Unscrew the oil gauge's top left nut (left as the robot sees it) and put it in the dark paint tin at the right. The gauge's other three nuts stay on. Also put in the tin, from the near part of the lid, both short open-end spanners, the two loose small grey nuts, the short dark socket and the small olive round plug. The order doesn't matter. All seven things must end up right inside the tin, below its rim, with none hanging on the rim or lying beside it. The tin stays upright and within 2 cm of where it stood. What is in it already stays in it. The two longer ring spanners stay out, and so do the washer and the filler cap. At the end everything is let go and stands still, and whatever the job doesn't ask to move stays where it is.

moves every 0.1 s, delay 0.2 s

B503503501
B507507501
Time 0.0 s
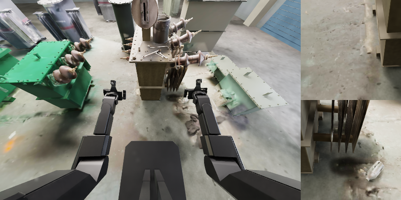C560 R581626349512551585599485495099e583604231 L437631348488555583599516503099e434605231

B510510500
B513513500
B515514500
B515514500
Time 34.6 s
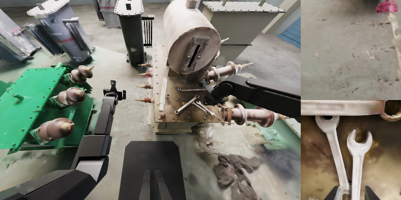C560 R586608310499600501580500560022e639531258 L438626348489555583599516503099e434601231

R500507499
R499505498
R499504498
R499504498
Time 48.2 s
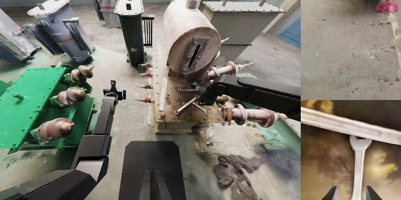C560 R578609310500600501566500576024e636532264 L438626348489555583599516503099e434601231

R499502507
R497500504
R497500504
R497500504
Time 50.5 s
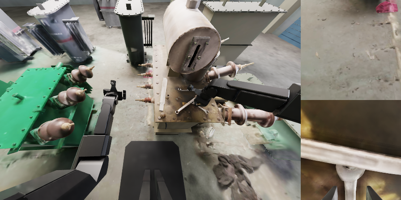C560 R578617313500600500567500574024e633535268 L438626348489555583599516503099e434601231

R500503497
Re500496502
hold
hold
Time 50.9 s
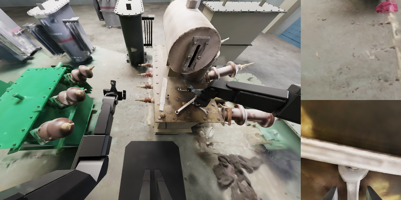C560 R577618312500600500567500575024e633535268 L438626348489555583599516503099e434601231

hold
hold
R501500500500501500475
R501500499500501500475
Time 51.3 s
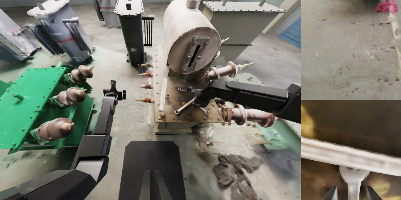C560 R577618312500600500566500575024e633534269 L438626348489555583599516503099e434601231

R501500500500500500488
R501498500500500500492
R501497500500500500492
R501497500501500500492
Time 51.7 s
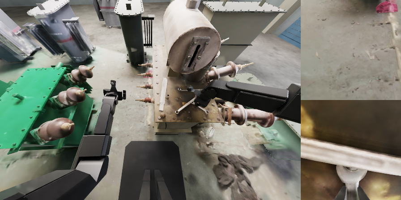C560 R577618312500600500567500575008e633534269 L438626348489555583599516503099e434601231

R501498500
R501498500
R501497500
R501497500
R501498500
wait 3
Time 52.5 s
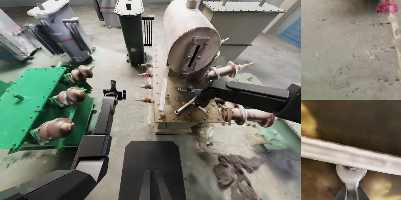C560 R577618312500600500566500575008e633534269 L438626348489555583599516503099e434601231

R505498497
R510497493
R513490491
R514484492
R511473498501503501492
R509463504503504502492
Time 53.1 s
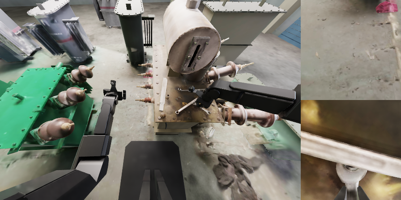C560 R579616309500600500566500575008e635532266 L438626348489555583599516503099e434601231

R519455516511513506492
R525452522516520510492
R533453522517523509492
R532453523517524509492
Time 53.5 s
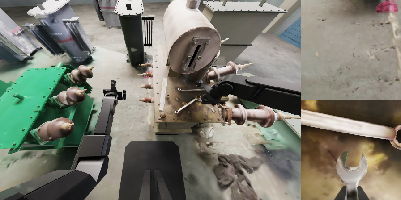C560 R583603311494600507575500567008e640525260 L438626348489555583599516503099e434601231

R524453524517523510492
R522453526517522510492
R515452531512515507492
R512450535508509503492
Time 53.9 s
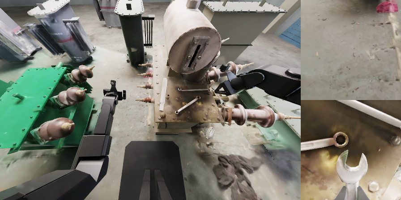C560 R593587320487594532593500538008e645517247 L438626348489555583599516503099e434601231

R505448545507507503492
R499451549506506503492
R490455553506505504492e488513535
R490457553506505504492e486512538
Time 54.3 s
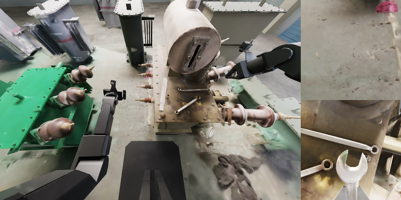C560 R598569331488590542597501525008e645514247 L438626348489555583599516503099e434601231

R492463558506506504492
R495467560505506503492
R495475563505506504492
R497481564505507504492
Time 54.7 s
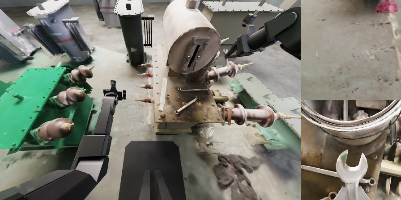C560 R595555350487587548598504519008e640518261 L438626348489555583599516503099e434601231

R499489564504507503492
R499492564504506503492
R500501556503507503493
R501510547502507503492
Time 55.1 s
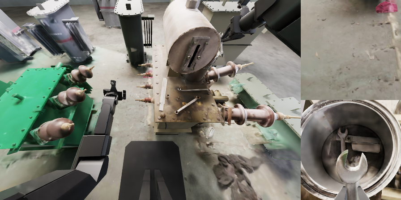C560 R593548374487583554599506513008e631518276 L438626348489555583599516503099e434601231

R500524529498504501492
R500532517495502500492
R499537507495501500492e489517509
R499541501495501500492e492522505
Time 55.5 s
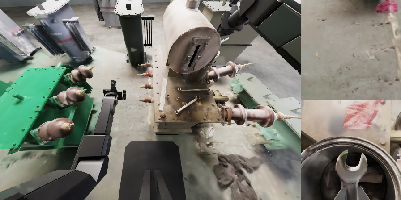C560 R592552389488582557599509508008e622520287 L438626348489555583599516503099e434601231

R495544497495500501492
R495538499497500501492
R493532502496500501492
R492532503493500500492
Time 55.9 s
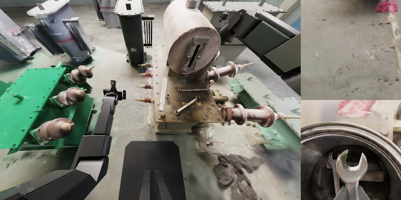C560 R592566389489585552599508507008e619525289 L438626348489555583599516503099e434601231

R491530506491500500492
R491530507490499499492
R493529508490500499492
R494526508491501499492
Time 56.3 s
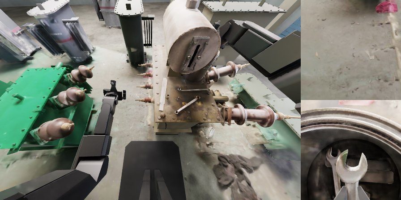C560 R590577390488589545599509508008e614528293 L438626348489555583599516503099e434601231

R494523506496501500492
R494523503
R495522499
R494523497
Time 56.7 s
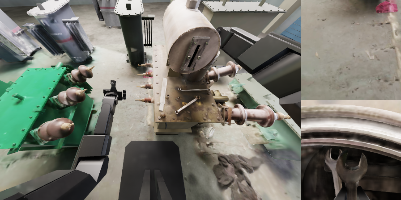C560 R588586393489592538599509507008e606529298 L438626348489555583599516503099e434601231

R493515498
R493508500
R495505500499500500518
R496504500499500500518
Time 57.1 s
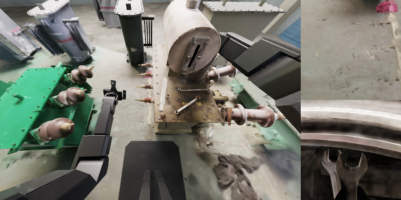C560 R587591392489592537599509507008e605531298 L438626348489555583599516503099e434601231

R495504500499500500515
R496504500
R496503500
R498503500
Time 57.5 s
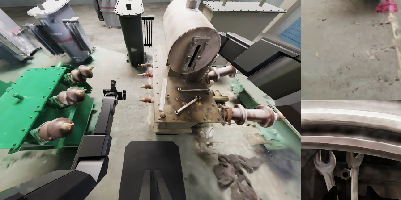C560 R587591392489592537599509507024e605531298 L438626348489555583599516503099e434601231

R501503499
R501502499
hold
hold
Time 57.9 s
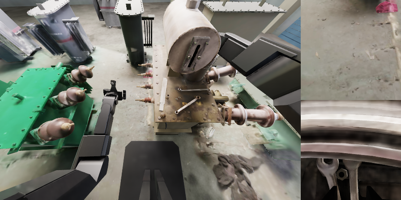C560 R586591392489592537599509507024e604531299 L438626348489555583599516503099e434601231

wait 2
R503492503
R506484507
R510475508
R510465508
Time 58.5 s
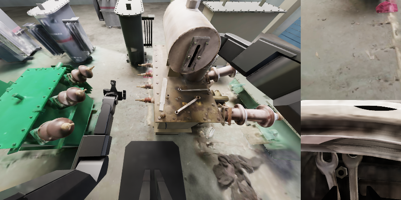C560 R587592392489593535599509507024e604531299 L438626348489555583599516503099e434601231

R509463502
R512462497
R518453493
R521444491503501500500
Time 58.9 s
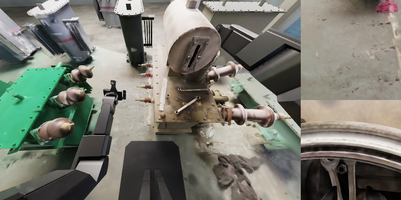C560 R587583393489594534599509508024e605527299 L438626348489555583599516503099e434601231

R517440480504501501500
R513443469505500501500
R509463454505498501500
R506479445505498501500
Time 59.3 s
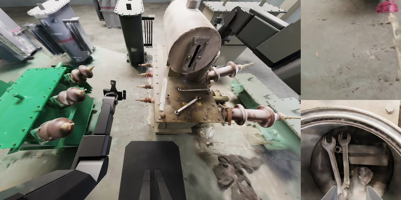C560 R592567386491594533600508505024e615522293 L438626348489555583599516503099e434601231

R501496438504498500500
R498503435504497499500
R496505438505497499500
R497508439506498500500
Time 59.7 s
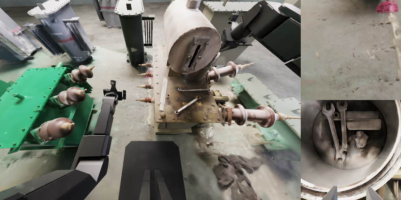C559 R591568372491592538600508505024e626529282 L434633354489555583599516503099e430607237

R496518442508498499500
R496524443510498498500
R492529447509498498500
R490531449509499498500
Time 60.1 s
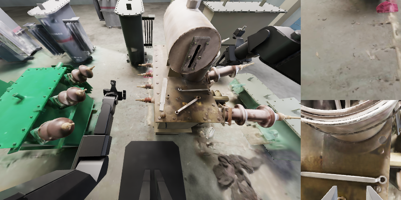C559 R589575351492588547600506506024e636532265 L434633354489555583599516503099e430607237

R482532455509499498500
R474534455507498498500
R461532462504497499500
R452531466501497500500
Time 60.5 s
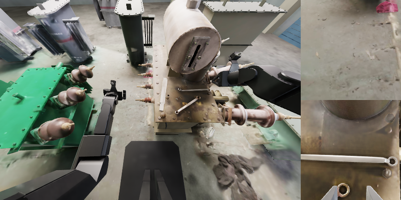C560 R589582328496580560600502505024e643530250 L438626348489555583599516503099e434601231

R437527476502496503506
R435526478501496503506
R438524480501497502506
R440523481501497501500e456548531
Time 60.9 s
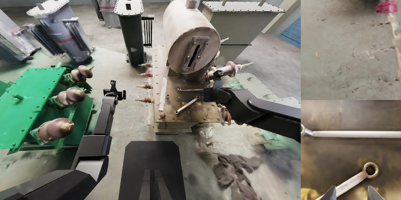C560 R573593318498576565600499504028e636543256 L438626348489555583599516503099e434601231

R447523486501496501500e458543522
R456527491
R481529504
R491523516
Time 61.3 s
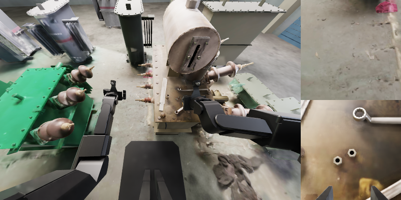C560 R551601313495574567600500508032e621560267 L438626348489555583599516503099e434601231

R504517518500503499500e497514488
R504511516501503500500e498512489
R502506508
R501502504
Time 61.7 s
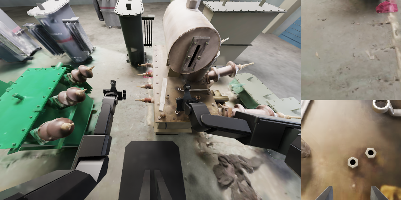C560 R547609316495574567600499509032e616567267 L438626348489555583599516503099e434601231

R501497504
R501498504
R501498504
R501498504
R500499502
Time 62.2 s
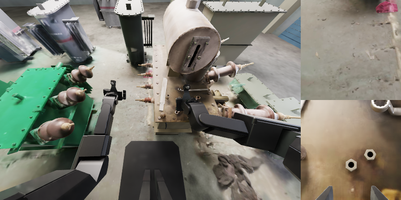C560 R547611317495574567600499508032e616568266 L438626348489555583599516503099e434601231

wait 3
R499503508
R498506514
R500504512
R500504510
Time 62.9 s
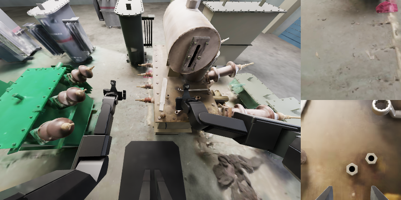C560 R547611319495575566600500508032e615568266 L438626348489555583599516503099e434601231

R499504511
R499504512
R501501509
R501502506
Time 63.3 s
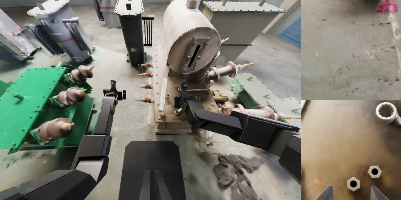C560 R546614322495575566600500507032e614569266 L438626348489555583599516503099e434601231

R501504504
R500507503
R500505501
R500506498
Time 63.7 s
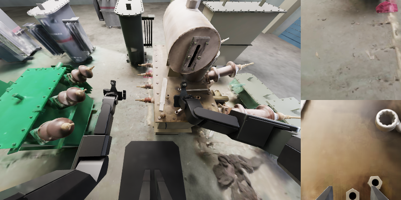C560 R546615325495574567600500507032e613570266 L438626348489555583599516503099e434601231

R500505498
R500505498
R500504498
R500504498
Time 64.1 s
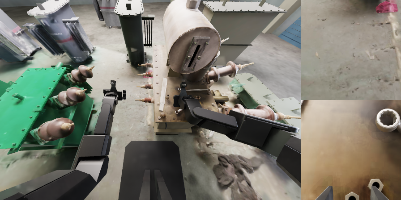C560 R547616325496574567600500507032e613570266 L438626348489555583599516503099e434601231

R500504497
R500503498
R500502498
R500502498
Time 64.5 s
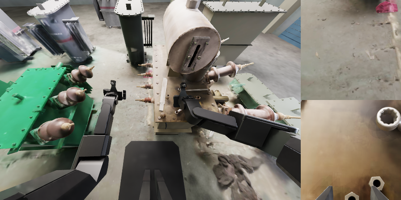C560 R547617325496574567600500507032e613571266 L438626348489555583599516503099e434601231

R500502498
R500501498
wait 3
R500500500500500500468
R500500500500500500468
R500500500500500500481
R500500499500500500489
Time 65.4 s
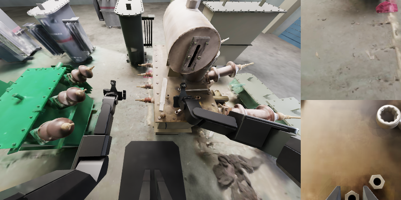C560 R547617325496574567600500507015e613571266 L438626348489555583599516503099e434601231

R500500500500500500489
R500500500500500500489
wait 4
R500491496
R500482493
R505474489
R513469487
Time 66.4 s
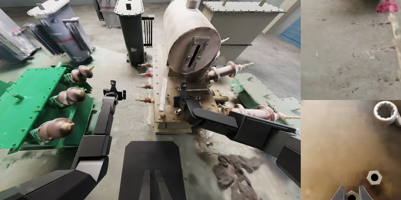C560 R547616323496575566600500505012e614570266 L438626348489555583599516503099e434601231

R537469494500499499490
R552469501
R564464511500502498490
R562463510
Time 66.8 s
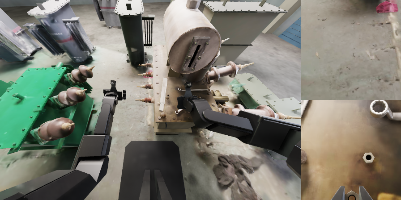C560 R551608318492577564600502509012e620564264 L438626348489555583599516503099e434601231

R559461512501502499490e538459465
R558461512500502499490e533458464
R556461516499503499490
R553459520499503498490
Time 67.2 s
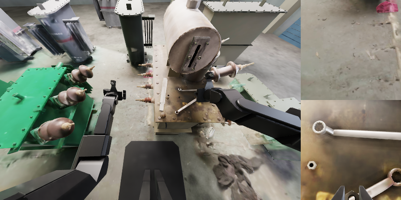C559 R567602327491578561599503510012e632555259 L434633354489555583599516503099e430607237

R547453533499504498490
R541449540498503499490
R530449545498503500490
R526451546498504499490
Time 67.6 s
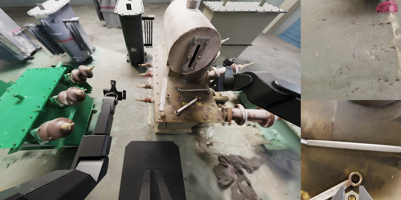C560 R585582327490583555599505511012e642536248 L438626348489555583599516503099e434601231

R517455551497503500490
R507460555497502502490
R506470558497502502490
R508480559497502501490
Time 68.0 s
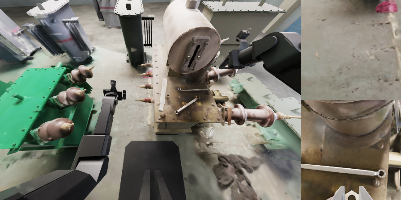C560 R593564344490586550599506509012e640530257 L438626348489555583599516503099e434601231

R508490561497503501490
R507496562498504501490
R507503559497504500490
R507506556497503500490e467483541
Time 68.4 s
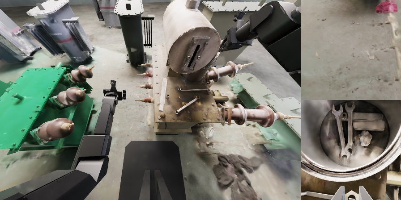C560 R593557366488588547599508510012e631529274 L438626348489555583599516503099e434601231

R505514546498503500490e471486533
R505521536498504500490
R503531523498503500490
R500537516498502500490
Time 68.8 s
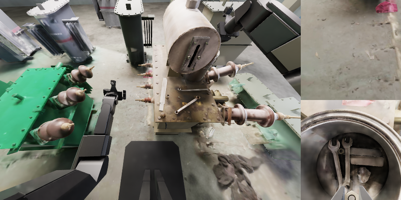C560 R592560386488588546599509509012e619526288 L438626348489555583599516503099e434601231

R499538510
R498541507498502499490
R495538505
R493533505
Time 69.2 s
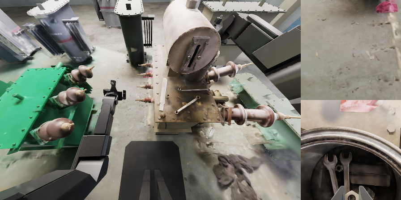C560 R591572392488588546599510508012e612528294 L438626348489555583599516503099e434601231

R494529504
R495528503
R496528501
R497527500
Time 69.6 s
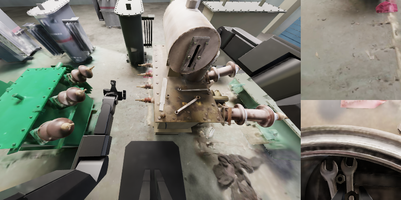C560 R588584395488588545599510507012e607533296 L438626348489555583599516503099e434601231

R498522499
R499516499
R501509499
R501504500
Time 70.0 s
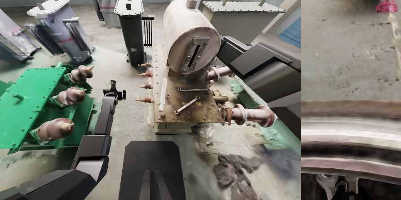C560 R586593395488589545599510507012e604536297 L438626348489555583599516503099e434601231

R501502500499500499514
R501501500499500499514
R500500501500500499512
hold
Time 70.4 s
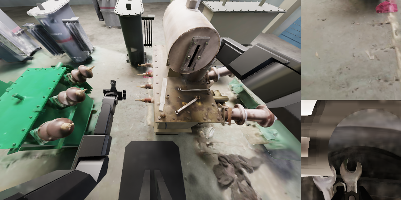C560 R586594395488589544599510506017e604536298 L438626348489555583599516503099e434601231

hold
hold
hold
hold
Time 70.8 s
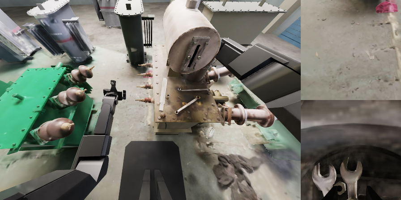C560 R586595395489589544599509507024e603536298 L438626348489555583599516503099e434601231

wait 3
R503491500
R505483500
R509474501
R510468501
R519466498
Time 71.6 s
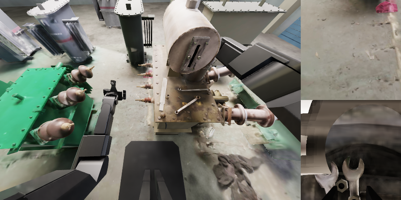C560 R585593394489590543599509507024e604536298 L438626348489555583599516503099e434601231

R524466495
R522461493
R518457492
R515448487
